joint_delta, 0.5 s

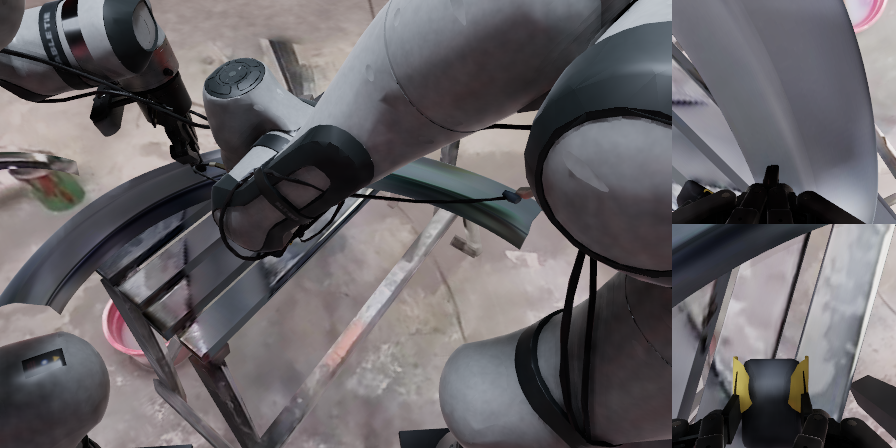R joints -7 -3 49 -144 -12 146 77, 375 17 953, 16 -8 -98, -43 -90 0, 51. L joints 27 -4 -37 -133 -19 127 -96, 475 150 1016, -6 -21 -98, 99 13 -9, 0. Camera -132 -25 1602, 62 -7 -78, -7 -100 4

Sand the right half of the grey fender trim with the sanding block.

R506458496511567461445460 L498501497482508519497500
